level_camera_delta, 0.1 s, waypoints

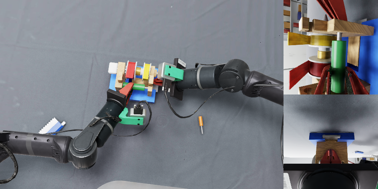R 46 873 236, -80 59 11, -13 0 -99, 0. L -36 846 211, 44 47 76, -5 86 -50, 17. Camera 921, 0 97 22, 100 0 0

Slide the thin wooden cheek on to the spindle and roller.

R496500497500500500500 L500500500500499500483
